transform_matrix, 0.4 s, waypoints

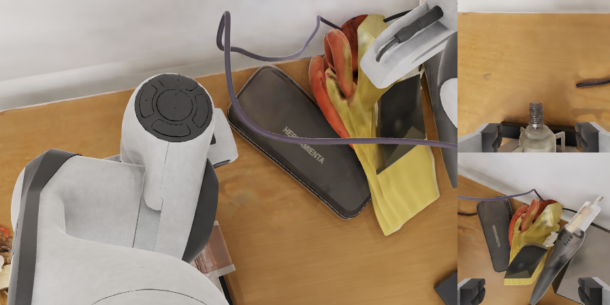R 324 -227 307, -3 -1 -100, 0 -100 1, 78. L 407 108 131, 5 20 -98, -25 -95 -20, 62. Camera 246 96 913, 17 -11 -98, -57 -82 0
right matrix: 1.000 -0.005 -0.030 0.324 -0.005 -1.000 -0.009 -0.227 -0.030 0.009 -1.000 0.307; gripper: 0.078
left matrix: 0.967 -0.249 0.051 0.407 -0.254 -0.947 0.196 0.108 0.000 -0.202 -0.979 0.131; gripper: 0.062

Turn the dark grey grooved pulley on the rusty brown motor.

left matrix: 0.967 -0.222 0.124 0.416 -0.255 -0.838 0.483 0.108 -0.003 -0.498 -0.867 0.085; gripper: 0.063
